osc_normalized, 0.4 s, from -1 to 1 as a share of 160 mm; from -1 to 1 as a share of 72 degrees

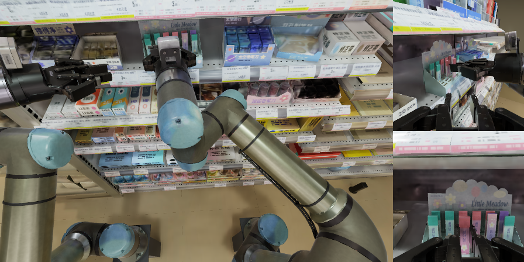R 396 47 1310, 98 11 -15, 11 -99 0, 16. L 297 197 1317, 48 -84 -26, -87 -50 1, 30. Camera -92 -3 1625, 56 -3 -83, -6 -100 -1

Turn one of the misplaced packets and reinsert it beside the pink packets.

[0.003, -0.002, -0.022, 0.000, 0.000, 0.000, 1.00, 0.000, 0.000, 0.000, 0.000, 0.000, 0.000, 0.31]
